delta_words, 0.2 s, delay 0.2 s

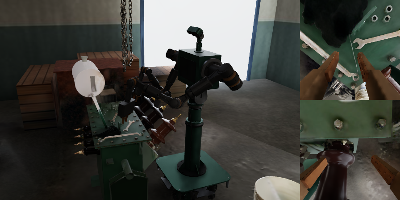R -133 795 2201, -27 96 -9, -31 0 95, 72. L -173 745 1630, -18 98 7, 48 2 88, 28. Camera 838, 0 34 94, 100 0 0

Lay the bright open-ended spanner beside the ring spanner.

R left 1 up 1 away 2 L right 9 down 4 away 47 tipnear 1 cw 29 tipleft 1 open 1
